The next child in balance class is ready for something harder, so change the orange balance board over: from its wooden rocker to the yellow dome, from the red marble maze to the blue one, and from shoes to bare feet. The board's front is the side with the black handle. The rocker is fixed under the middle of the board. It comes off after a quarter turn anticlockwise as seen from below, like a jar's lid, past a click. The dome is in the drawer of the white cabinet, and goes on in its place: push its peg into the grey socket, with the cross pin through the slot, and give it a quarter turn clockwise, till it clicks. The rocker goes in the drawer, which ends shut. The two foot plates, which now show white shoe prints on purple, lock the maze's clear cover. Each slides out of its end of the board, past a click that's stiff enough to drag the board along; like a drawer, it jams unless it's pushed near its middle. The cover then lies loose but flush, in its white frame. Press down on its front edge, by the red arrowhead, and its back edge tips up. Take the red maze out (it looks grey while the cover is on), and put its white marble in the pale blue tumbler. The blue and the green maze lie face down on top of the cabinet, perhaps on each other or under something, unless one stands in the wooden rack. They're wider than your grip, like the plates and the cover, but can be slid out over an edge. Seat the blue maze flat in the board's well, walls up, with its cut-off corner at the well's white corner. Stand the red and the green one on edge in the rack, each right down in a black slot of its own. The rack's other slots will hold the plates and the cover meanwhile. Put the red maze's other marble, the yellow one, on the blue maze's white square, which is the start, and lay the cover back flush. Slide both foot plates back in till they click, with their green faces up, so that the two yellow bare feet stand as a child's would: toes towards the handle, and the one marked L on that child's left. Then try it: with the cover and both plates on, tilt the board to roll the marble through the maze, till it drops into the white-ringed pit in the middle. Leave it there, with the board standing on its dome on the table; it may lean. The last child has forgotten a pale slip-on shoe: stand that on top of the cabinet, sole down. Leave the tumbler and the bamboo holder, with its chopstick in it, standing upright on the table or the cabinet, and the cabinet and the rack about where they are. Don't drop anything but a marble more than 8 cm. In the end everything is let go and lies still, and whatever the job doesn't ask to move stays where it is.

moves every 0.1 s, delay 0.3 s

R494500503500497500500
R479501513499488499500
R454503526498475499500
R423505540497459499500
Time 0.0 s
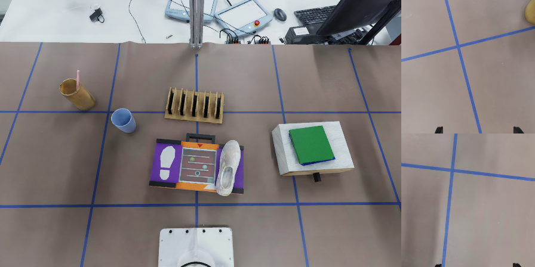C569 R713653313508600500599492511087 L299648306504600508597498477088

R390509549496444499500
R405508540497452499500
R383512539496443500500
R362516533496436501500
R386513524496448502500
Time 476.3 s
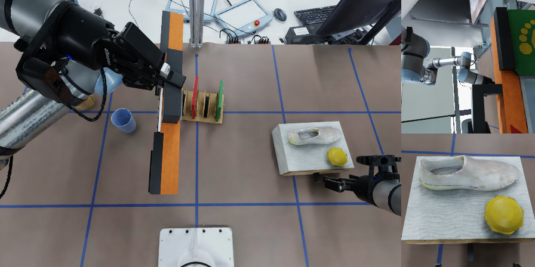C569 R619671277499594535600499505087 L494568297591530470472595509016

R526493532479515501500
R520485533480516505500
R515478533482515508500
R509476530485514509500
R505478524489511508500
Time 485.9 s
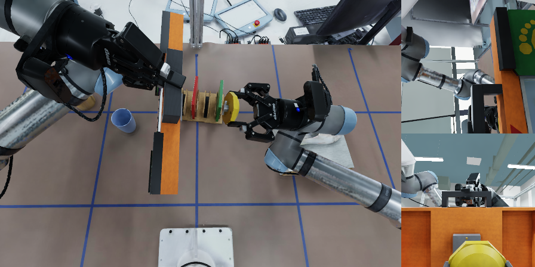C569 R516599303403477498500491600068 L494568297591530470472595509016

hold
hold
hold
hold
R499501501502500499490
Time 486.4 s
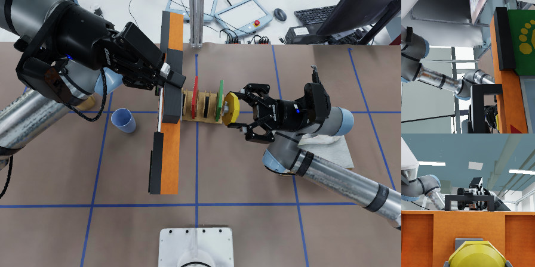C569 R516598302404474497499489599068 L494568297591530470472595509016

R496503502506501499490
R492505503512503500490
R487508506519505500490
R482510507526507500490
R478512507532509501490
R474513508536510501490
R472514508538510501490
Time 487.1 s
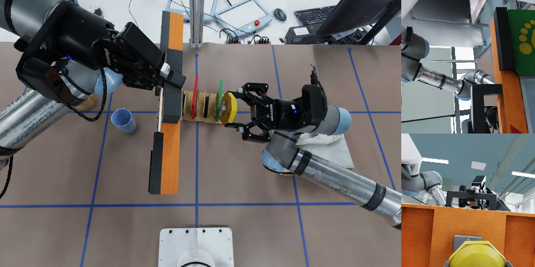C569 R515599303403474496501480598068 L494568297591530470472595509016

R472514508539510501490
R473513507537510501490
R475512506534509501490
R479509505529508501490
R484507504522506501490
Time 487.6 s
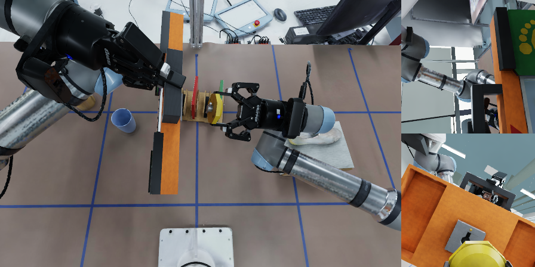C569 R507603305403474496511447584068 L494568297591530470472595509016

R490504502514504500490
R494502501508502500490
R497501500504501500490
R498501500
hold
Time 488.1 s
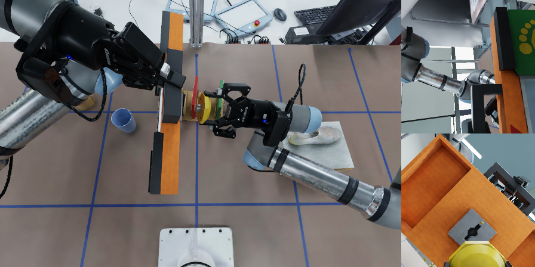C569 R501606307403474496517426565068 L494568297591530470472595509016

hold
hold
hold
hold
R490487488498501499490
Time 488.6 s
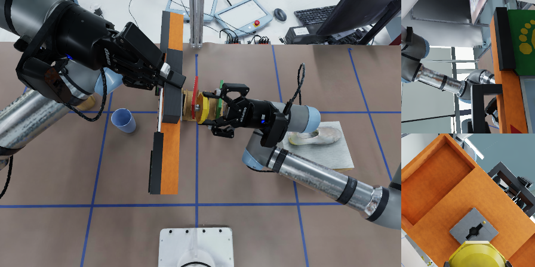C569 R501606307403474496518424563068 L494568297591530470472595509016

R480475475496501498490
R480475476497502498490
R483479480497501498490
R488486488
R492492493
R495495497
R496497498
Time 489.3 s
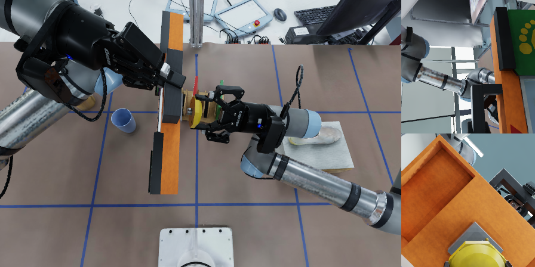C569 R496601302403476498517425564068 L494568297591530470472595509016

R496498499
R496498500
R496497500
R496498500
R496498500
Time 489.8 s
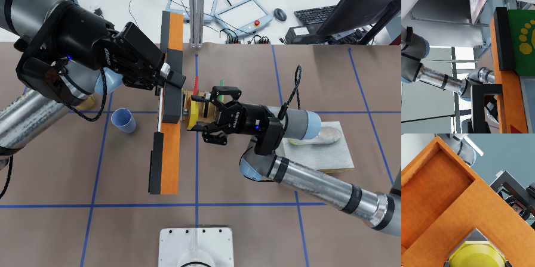C569 R494600300403477498517426565068 L494568297591530470472595509016

R496499500
R496499500
R496499501
R496499501
R496499501
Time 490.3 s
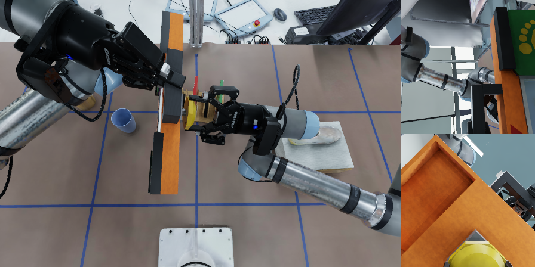C569 R493599300403476498517426565068 L494568297591530470472595509016

R497499501
R498499500
hold
hold
hold
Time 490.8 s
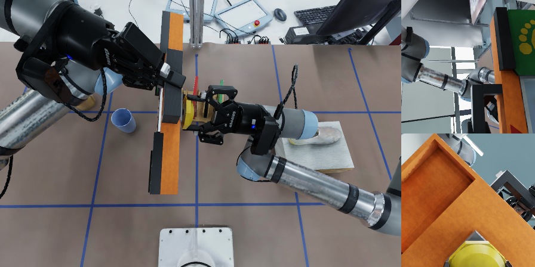C569 R492599300403476498517426565068 L494568297591530470472595509016

R498500500
R497499500
R497499500
R497499500
R497500500
R497500500
R497500500
R498500500
hold
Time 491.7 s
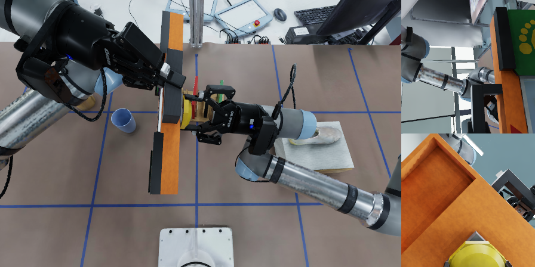C569 R491598300403476498517426565068 L494568297591530470472595509016

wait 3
R500500500478495500490
R500500500457490500490
R500500500436485500490
R500500500422481500490
R500500500422481500490
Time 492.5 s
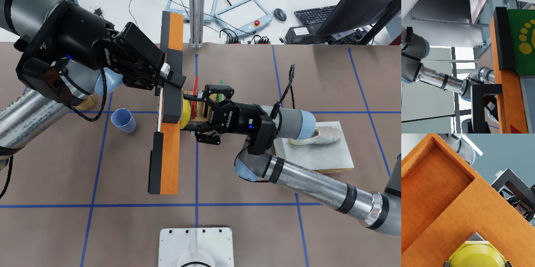C569 R490598300403476498516429569068 L494568297591530470472595509016

R501500500425481500490
R501500500429483500490
R501500500432483500490
R501500501434484500490
R501500500435484500490
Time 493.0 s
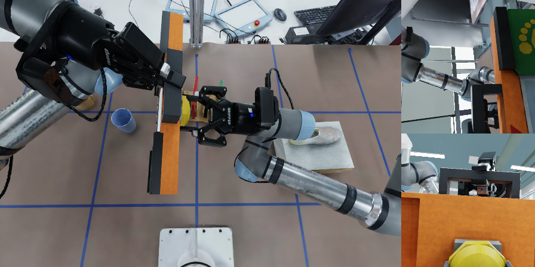C569 R490598300403476499500493600068 L494568297591530470472595509016

R501500500451488500490
R501500500467492500490
R501500500481496500490
R501500500491498500490
R502500500496499500490
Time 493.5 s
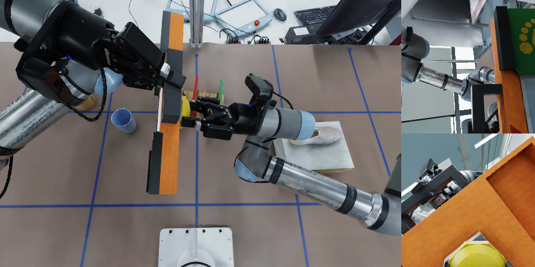C569 R490598300403476498485556582068 L494568297591530470472595509016

R503501500
R504501500499499500490
R505501500
R505501500501499500490
R504501501
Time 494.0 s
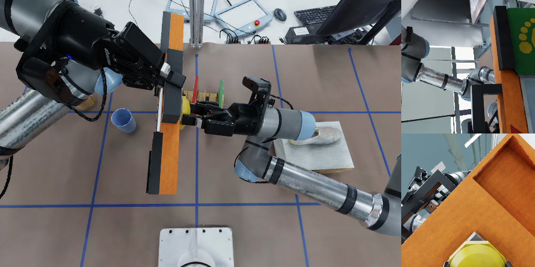C569 R490598300403476498483565574068 L494568297591530470472595509016

R504501501
R503501501
R502501501
R502501501
R502501501
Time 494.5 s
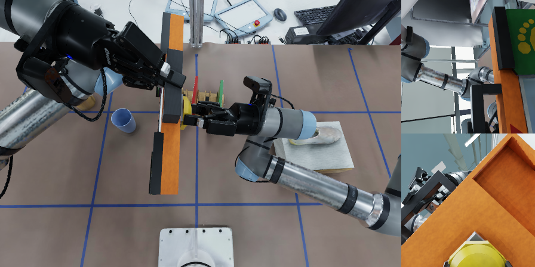C569 R491598300403476498482566573068 L494568297591530470472596509016

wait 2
R501501500501500500515
R501501500501500500515
R501501500501500500515
R501501500501500500515
R501501500501500500514
hold
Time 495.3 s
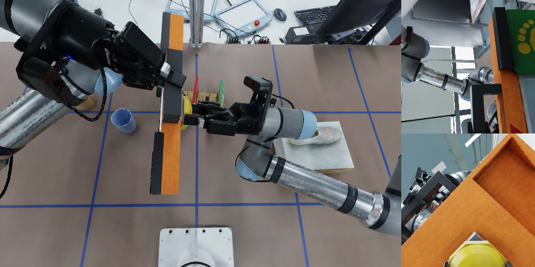C569 R491598300403476497482565573068 L494568297591530470472595509016

hold
hold
hold
hold
hold
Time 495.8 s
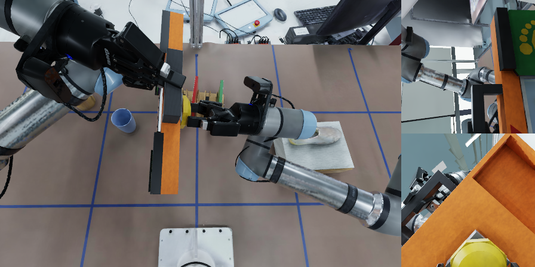C569 R491598300403476497482565574083 L494568297591530470472595509016

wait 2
R504501501
R509502500
R513503500
R515503500
R516502500
R517502500
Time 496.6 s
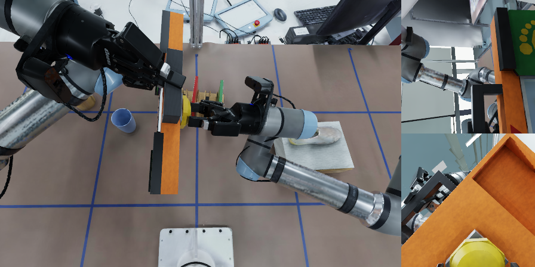C569 R492599300403476497482565574083 L494568297591530470472595509016

R519499500500499500504
R520495499
R521492499
R522490499
R520491499
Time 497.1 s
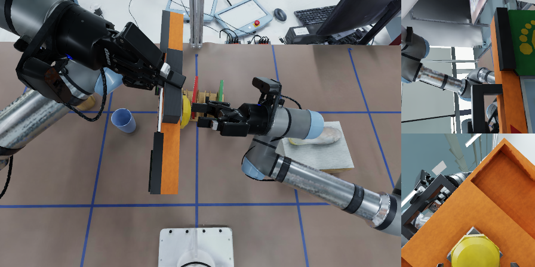C569 R497600300403477497482565574083 L494568297591530470472595509016

R532482500
R545473500
R558464500
R566459500
R571456500
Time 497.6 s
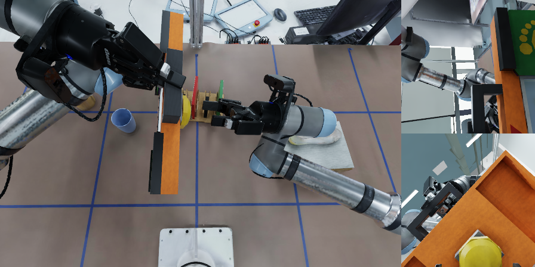C569 R504597300403477497482565574087 L494568297591530470472595509016

R573454500
R574454499
R574453499
R556464499
R538475499
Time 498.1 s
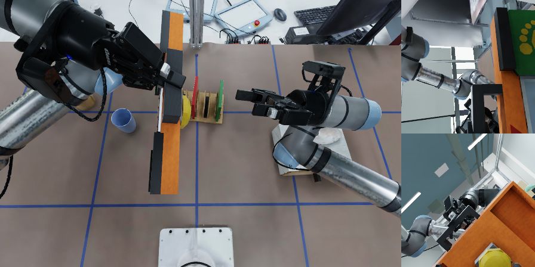C569 R523585301403477497482565574087 L494568297591530470472595509016

R522486498
R511492499
R505496499
R502498499
hold
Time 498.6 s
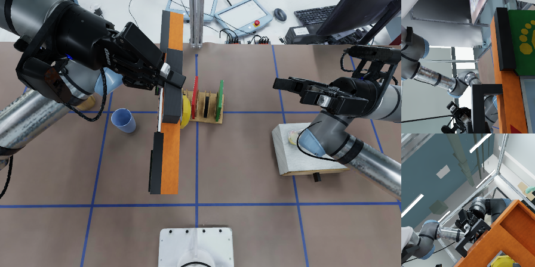C569 R539576302403477497482565574087 L494568297591530470472595509016

hold
R498501500
R498501500
R498501500 L502500501
R498501500 L506503504496497501490
L513506509492494503490
L522512515486489505490
L530519522480484508490
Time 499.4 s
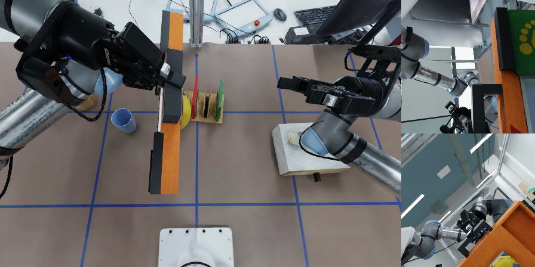C569 R540575301403477496482565574087 L494568297591530470472595509016

L537529530474479511490
L543540536469475514490
L546553542466471517490
L546567546463467519490
L544583548462464522490
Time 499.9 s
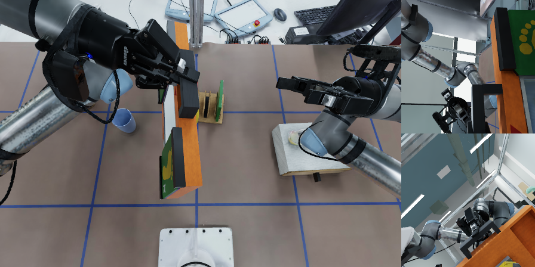C569 R540575301403476496482565574087 L501572302592531477466594491016

L538598547461462525490
L531612544462460528490
L521624538463460530490
L512599527472469524490
L503605520474469526490
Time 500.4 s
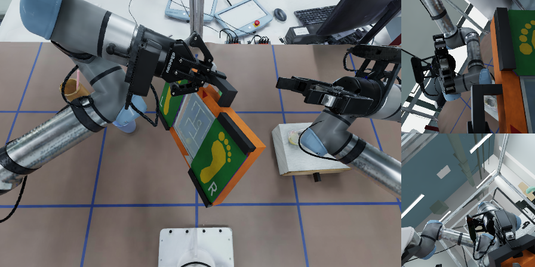C569 R540575301403477496482565574087 L515592316590543495461574445016

L494610514476469527490
L485620508476467531490
L475627502477466533490
L466626495479467535490
L459619488482470534490
